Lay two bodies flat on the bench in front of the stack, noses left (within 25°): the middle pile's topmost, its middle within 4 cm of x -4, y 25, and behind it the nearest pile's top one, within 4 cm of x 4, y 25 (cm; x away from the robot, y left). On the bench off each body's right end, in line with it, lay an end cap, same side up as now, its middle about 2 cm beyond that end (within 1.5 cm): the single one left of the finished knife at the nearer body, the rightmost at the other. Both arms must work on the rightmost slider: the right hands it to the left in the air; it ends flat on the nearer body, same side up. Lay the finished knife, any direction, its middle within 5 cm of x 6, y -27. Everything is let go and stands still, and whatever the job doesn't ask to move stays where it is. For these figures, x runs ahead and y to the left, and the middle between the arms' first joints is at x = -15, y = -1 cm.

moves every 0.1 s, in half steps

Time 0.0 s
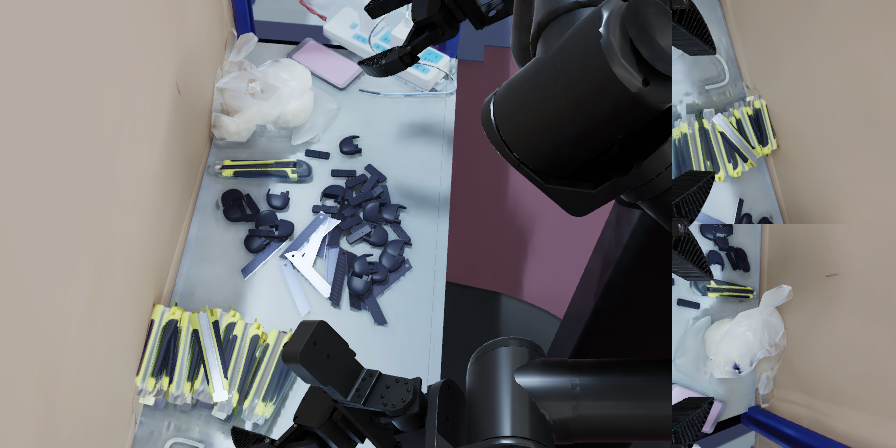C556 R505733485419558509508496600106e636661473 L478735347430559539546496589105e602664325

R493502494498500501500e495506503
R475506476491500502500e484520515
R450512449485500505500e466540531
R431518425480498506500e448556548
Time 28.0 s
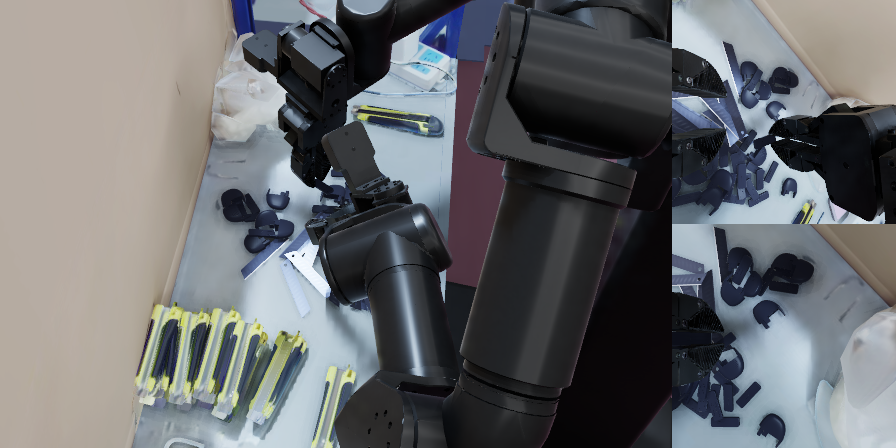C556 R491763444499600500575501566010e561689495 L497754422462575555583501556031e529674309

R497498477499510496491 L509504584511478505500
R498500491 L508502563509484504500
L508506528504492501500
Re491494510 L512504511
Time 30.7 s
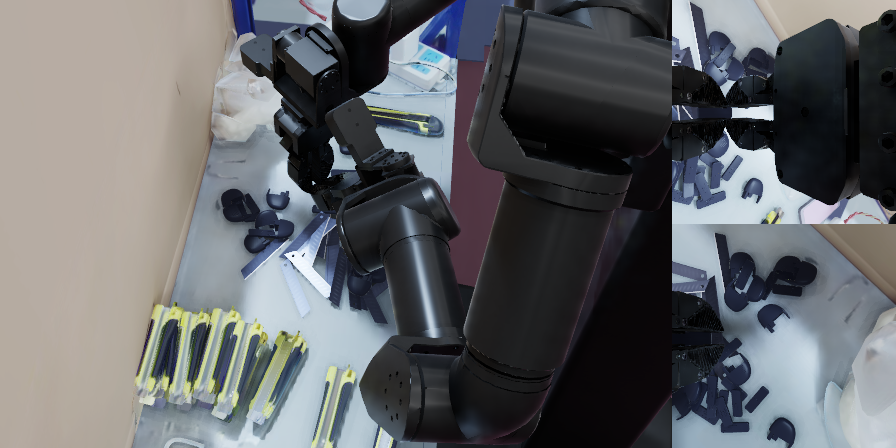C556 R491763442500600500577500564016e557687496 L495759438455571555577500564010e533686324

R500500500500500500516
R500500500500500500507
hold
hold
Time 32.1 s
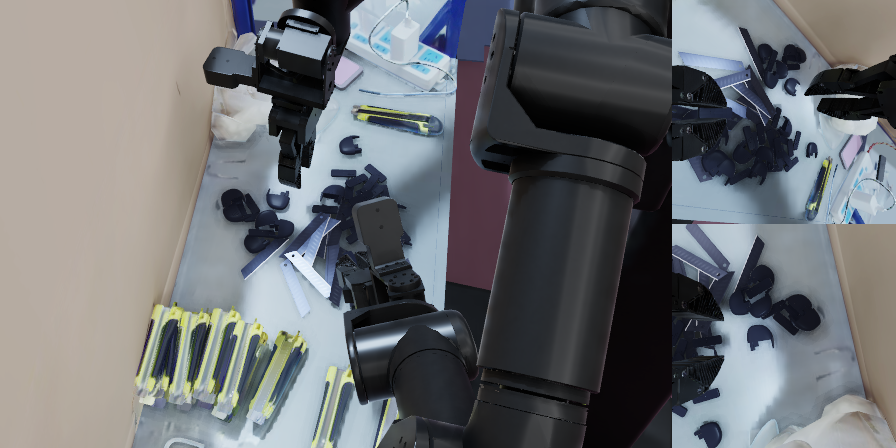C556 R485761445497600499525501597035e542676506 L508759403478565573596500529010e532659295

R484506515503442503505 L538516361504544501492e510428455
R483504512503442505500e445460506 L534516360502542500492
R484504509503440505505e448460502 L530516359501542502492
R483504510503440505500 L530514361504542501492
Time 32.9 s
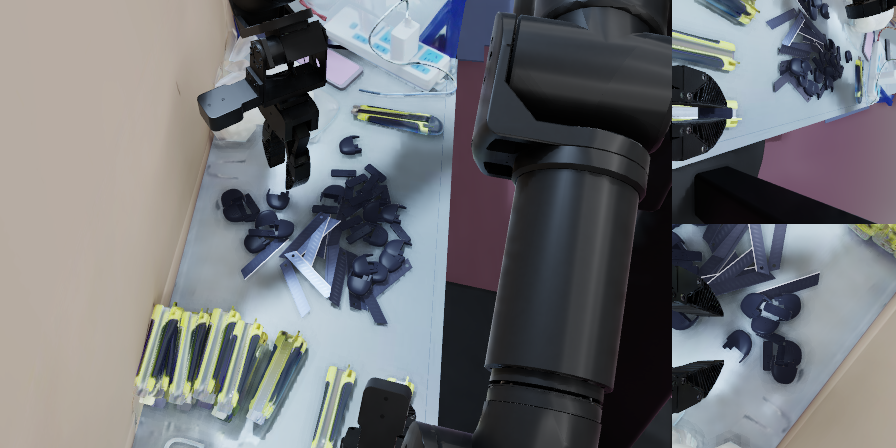C556 R480764447493600494442501581044e524663505 L520767357519560577597500475010e532655292

R487500505500440502505 L501552494
R489502504500440502505 L499536496e511544525
R488502506499442504506 L499518496e509522512
R490504506499442504500 L500506500
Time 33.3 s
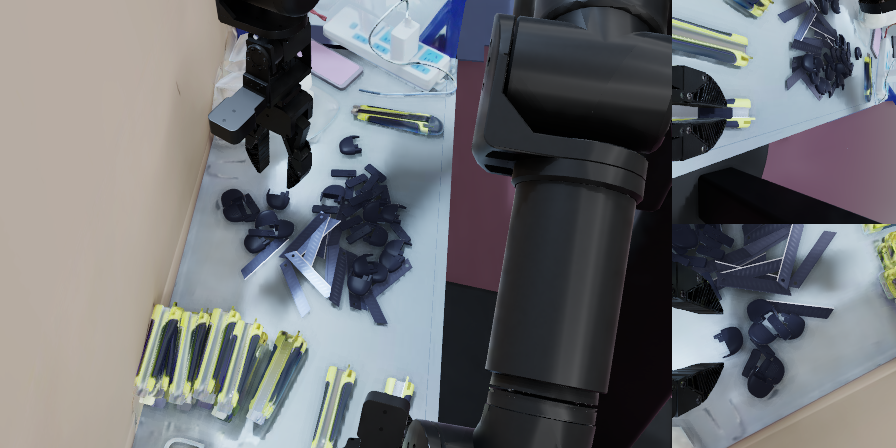C556 R478765447495599489413501550049e518655505 L520773357520560577597501475010e534663297

R494502509501456502500
R496502509502468500500
R497500503500484500500
hold
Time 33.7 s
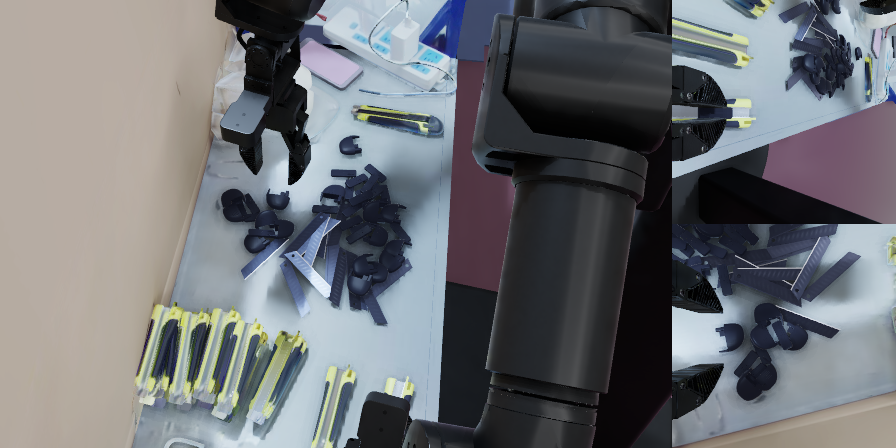C556 R477765448496599489406500533051e515650505 L520773356520561577597501475010e534663297

hold
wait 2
R500518500 L500500500500500500518
R500538500500498500500 L500500500500500500518
R504552501 L499486496500500500515
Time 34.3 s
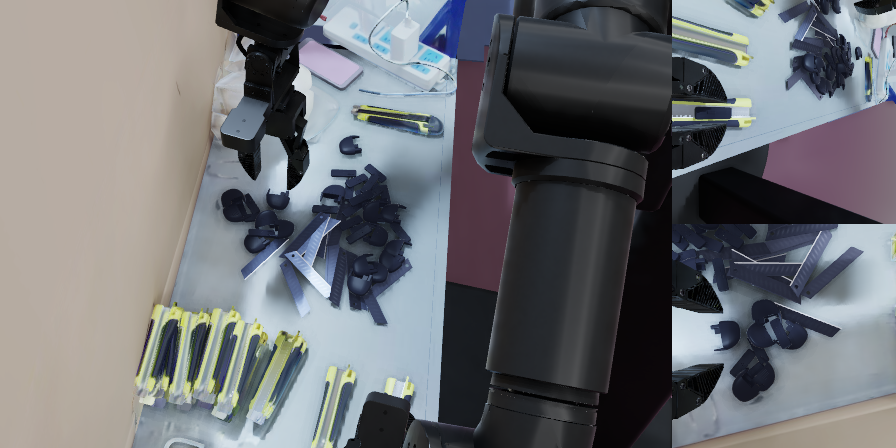C556 R476770448496599488405500532051e515652504 L521773356520560577597501475023e534661296

R504556499 L498470489500500500506
R504544499 L492450473496500499511
R506532501 L490438463494500501510
R502526500 L488438452491502504525
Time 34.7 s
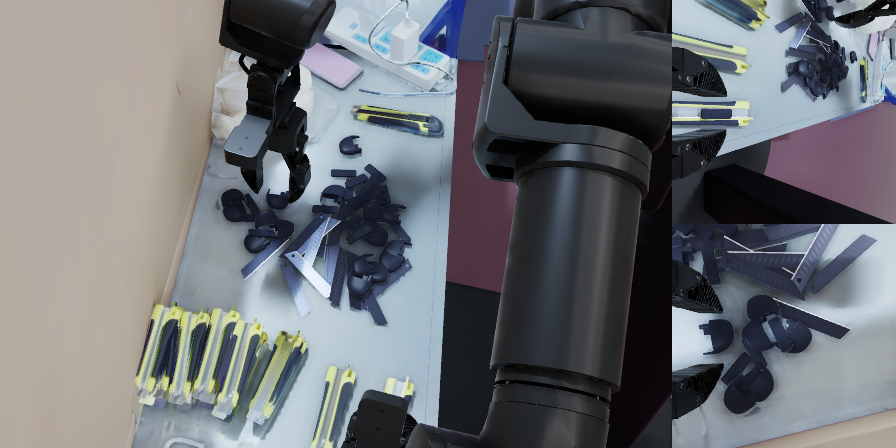C556 R476777448496599488405500532051e515656500 L519763350519563575597500475036e533650290

R502526500 L491444451487502503520
R504518501500498500470 L491458461489500502522
R504508501500498500470 L494468474494500501513
R502484500500500500477 L499484487498500501508
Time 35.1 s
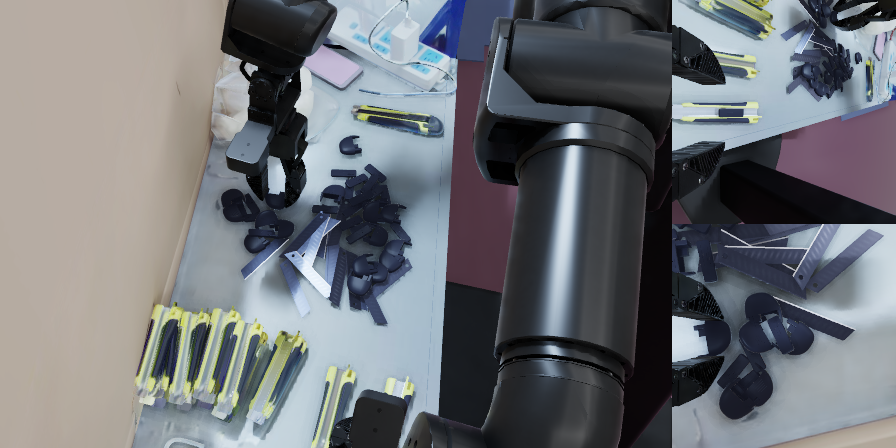C556 R477779448496599488405500531035e516656500 L517755343519568571597500474059e531638286

R502464500500500498486 L499494494
R496454501500500500486
R494454501500500502486e501484521
R496474501
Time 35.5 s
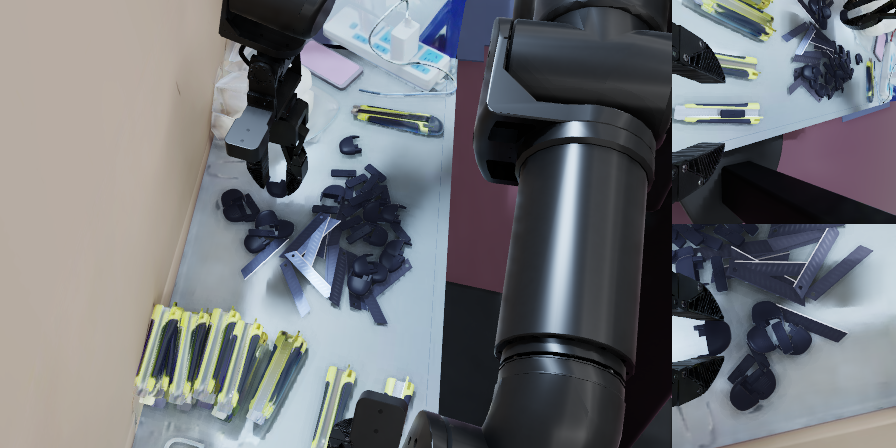C556 R477772448496599489405500531035e515653503 L517755343518568571597501475060e531637286

R497490497
hold
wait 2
R512492484
R524486467496500501490
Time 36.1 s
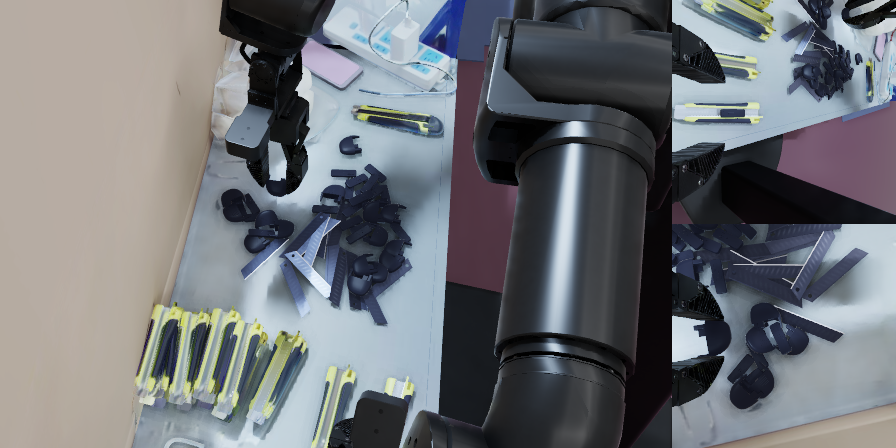C556 R478770446496599488405500531035e516654503 L517755343518568571597501475060e531637286

R547480429491498502490
R566478411489498502490
R579486389487496501490
R580494385487494503490
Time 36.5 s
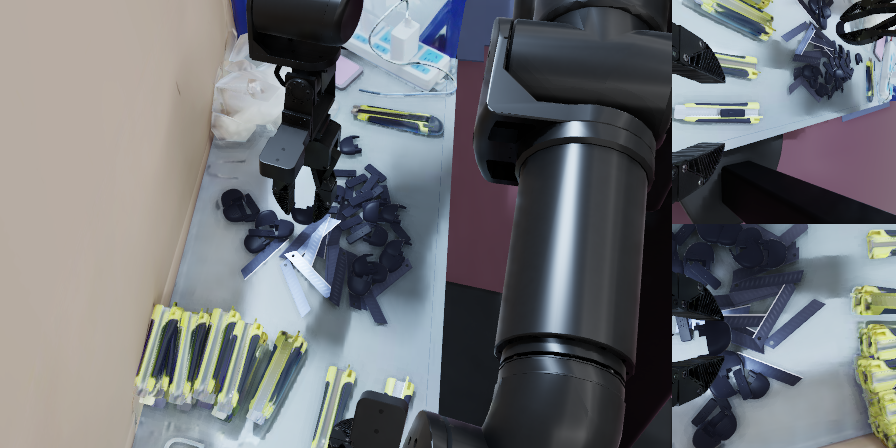C556 R490767429493598482405499530035e518659500 L517755343518568571597501475060e531637286

R585500382487494501490
R584502384487496501490
R584502384487496501490
R586502384487496501490
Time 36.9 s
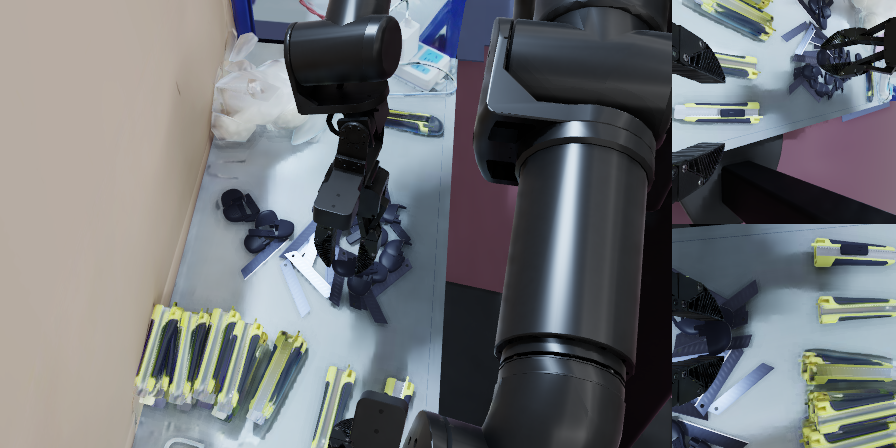C556 R506767406491596474404499527035e522670491 L517755343518568571597501475060e531637286

R586500384487496501490
R588500385488496499490e543558436
R582508392488496499490e546554435
R578514395488498499490
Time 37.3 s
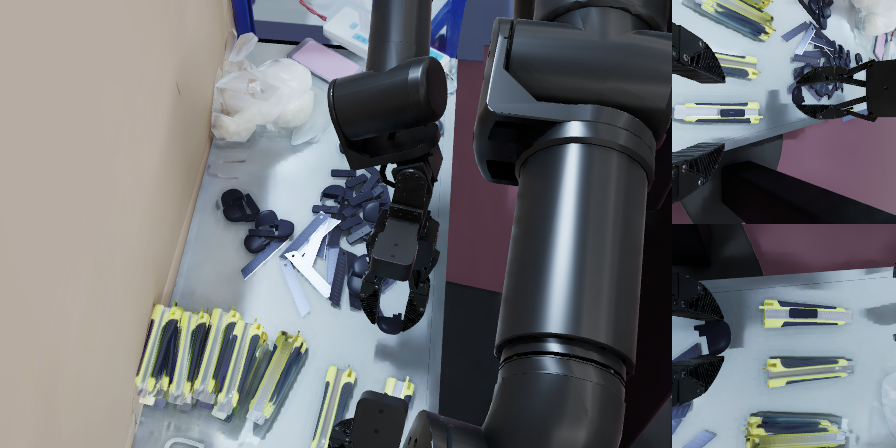C556 R521768384491593466403499525035e529680480 L517755343518568571597501475060e531637286

R552540436494500501490
R529562472
R510558500
R506540499
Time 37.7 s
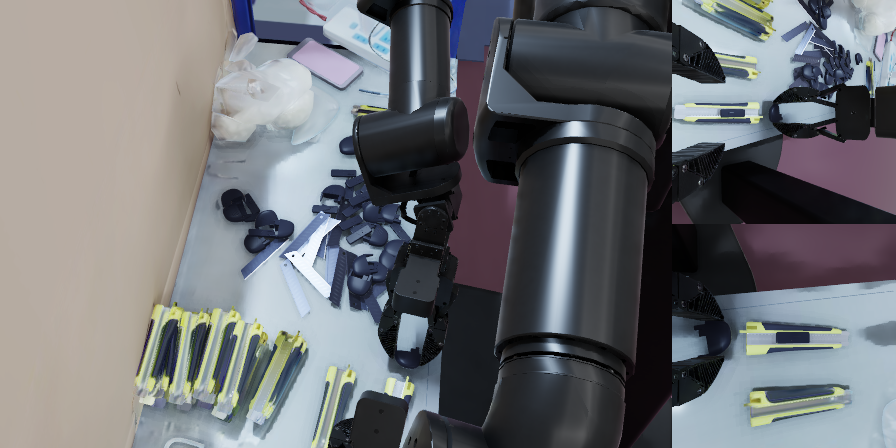C556 R526777378490593464403500525035e533683474 L517755343518568571597501475060e531637286

R502520499
R504508501
hold
hold
R497500493
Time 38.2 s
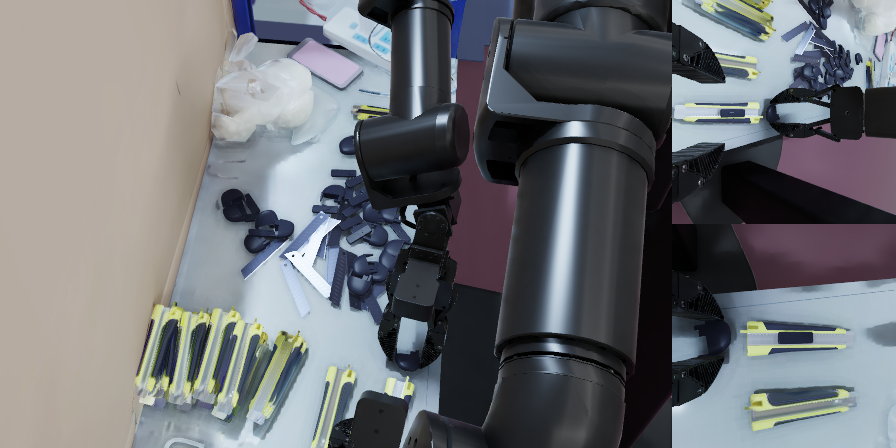C556 R526779378490593464403500525035e533683473 L517755343518568571597501475060e531637286

R495500487
R496498489500498500516
R497498497500500500516
R496478501500500500513e508504508
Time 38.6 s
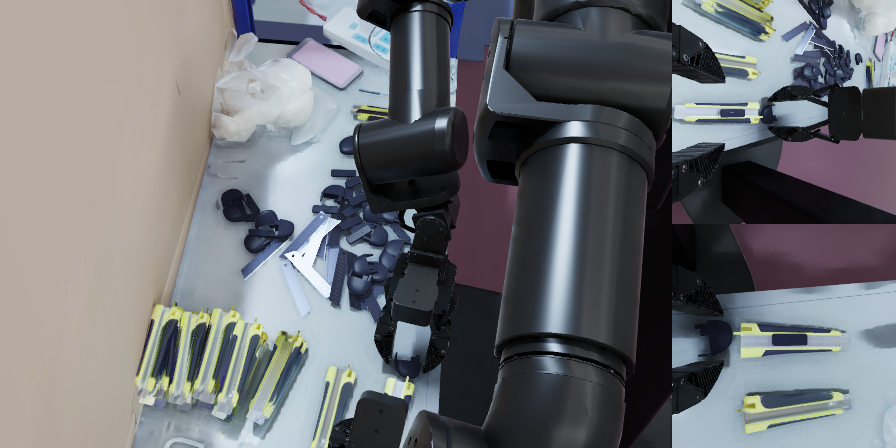C556 R526778377491593464403500524047e533683472 L517755343518568571597501475060e531637286

R498458501500500500506e508504510
R495438523496510499500
R486428552496520501500
R475454593496532501500
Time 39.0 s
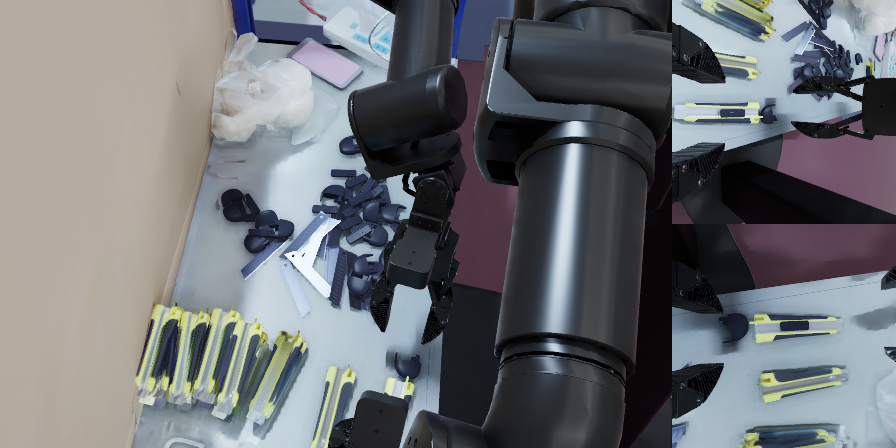C556 R524767384487592464406500533050e538684482 L517755343518568571597501475060e531637286

R473478609493538503500
R474494630498542501500
R478492624496542501500
R474494623495542503500
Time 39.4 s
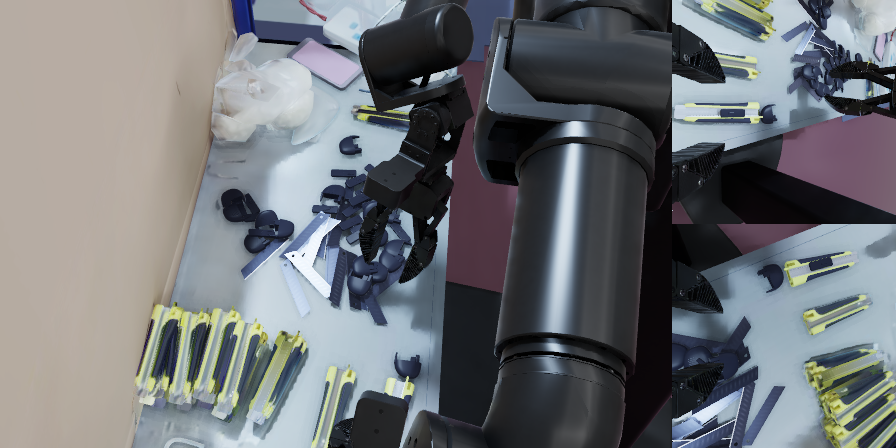C556 R518764409475591466419500559050e551681504 L517755343518568571597501475060e531637286

R475496628497542503500
R475496628498542501500
R475498628498542501500
R472500629497542503500
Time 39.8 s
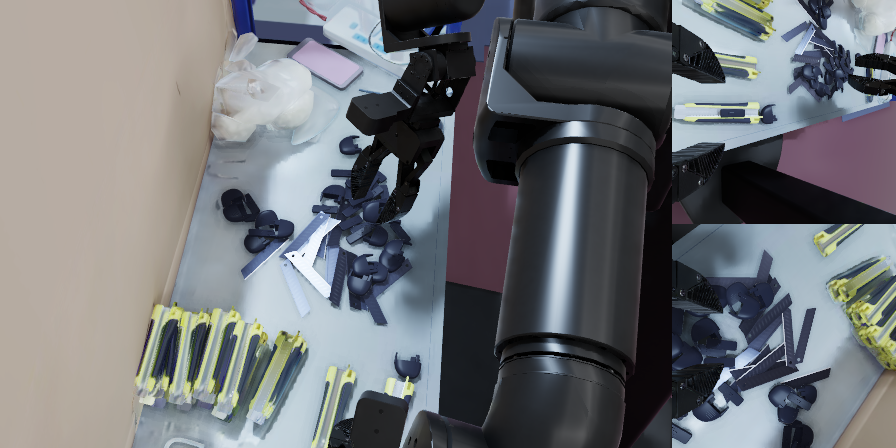C556 R512764434464589473441500580050e564672521 L517755343518568571597501475060e531637286

R476502630499542504500
R478504630499542504500
R476504630499542504500
R477506626499540504500
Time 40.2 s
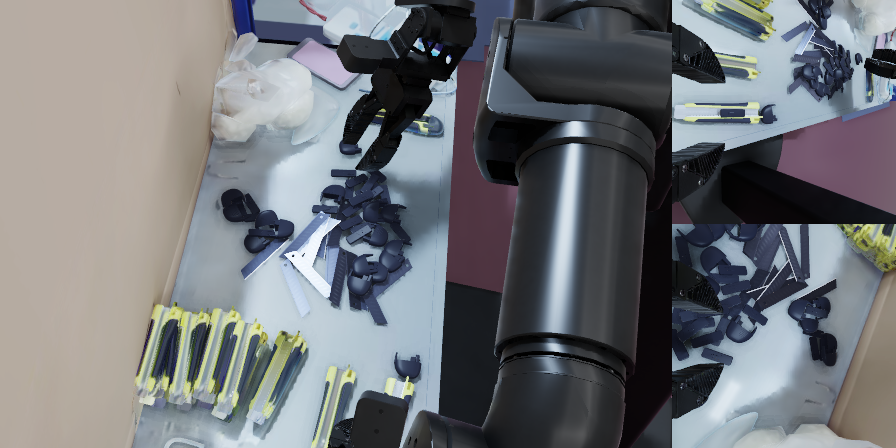C556 R506764459454587484467501594050e574662530 L517755343518568571597501475060e531637286

R479504618499538504500
R488504589501528502500
R491504564502518500500
R495502530500508500500
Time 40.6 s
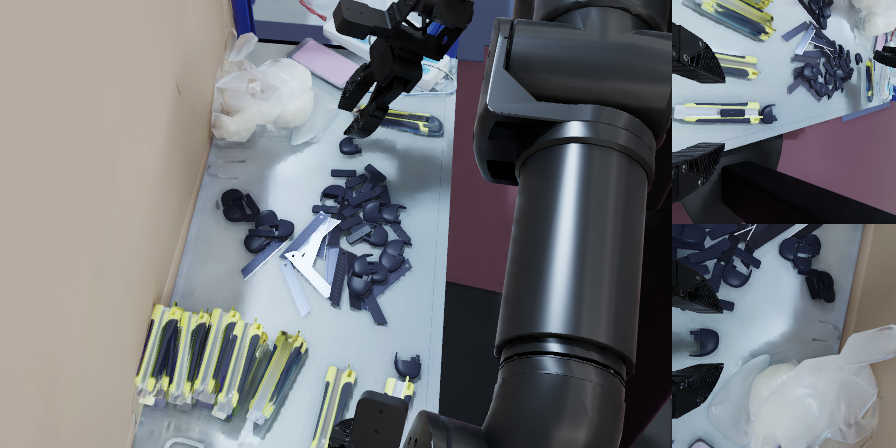C556 R503764475451587492484500599050e578656533 L517755343518568571597501475060e531637286

R497502514e511502498
Re509506496
hold
hold
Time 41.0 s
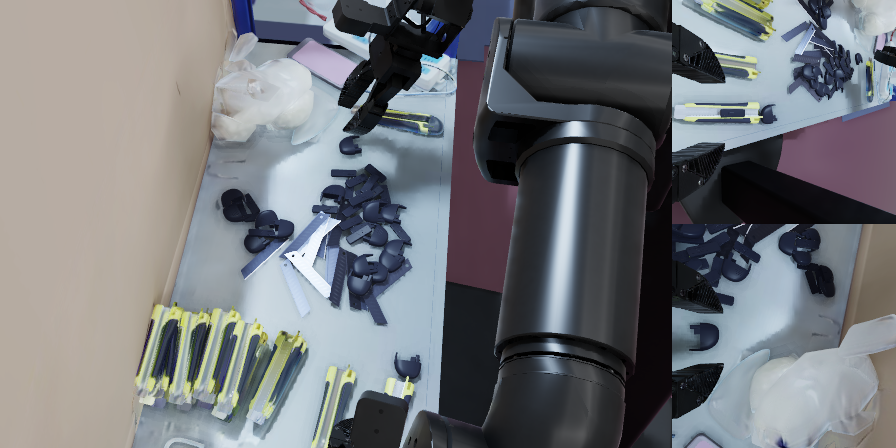C556 R503764476451587492484500599050e579657533 L517755343518568571597501475060e531637286

hold
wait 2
R500520500500504500500
R500538500500506500500
R505550497500506498500
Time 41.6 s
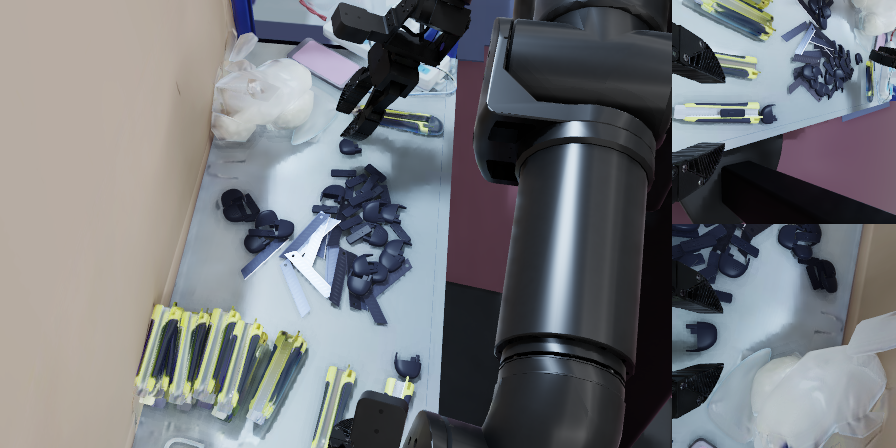C556 R503769476450586493487500599050e579660531 L517755343518568571597501475060e531637286

R505552497500506498500
R505542497
R504532499
R504526501
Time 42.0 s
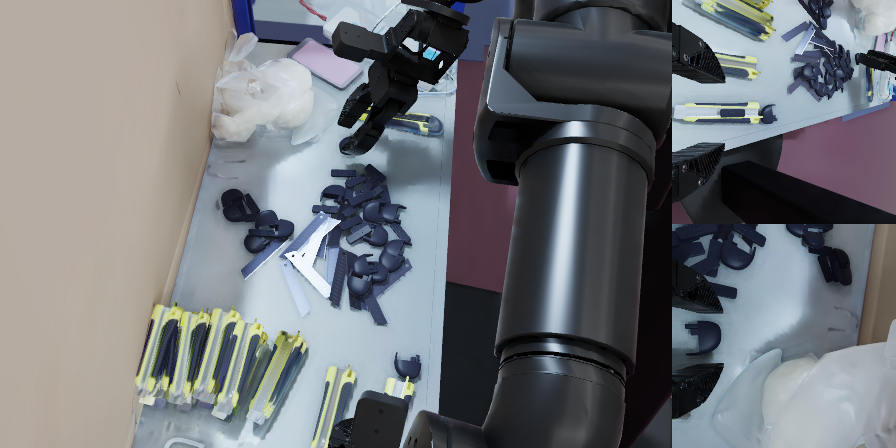C556 R503776476450587495489500599050e579665528 L517755343518568571597501475060e531637286

R502524500
R502514499500500500470
R502504499500500500470
R502502499500500500477
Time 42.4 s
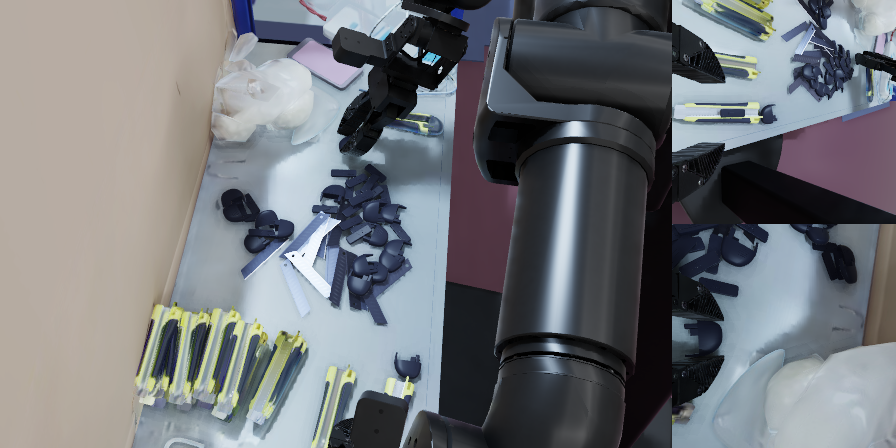C556 R503779476450587495489500599035e578666527 L517755343518568571597501475060e531637286

R502502499500500500487
R502502499500500500487
R504502501500500500487
R504482501
R504464501
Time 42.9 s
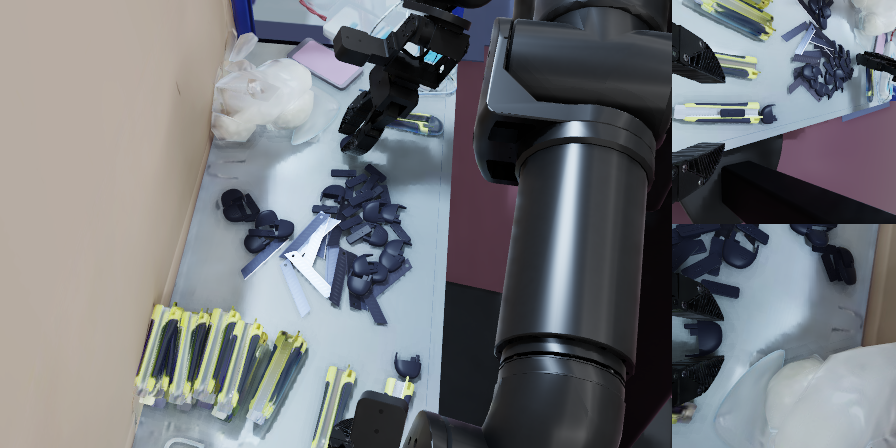C556 R503778475450587495489500599035e579666527 L517755343518568571597501475060e531637286

R500454500
R496454501
R494472501
R493488503
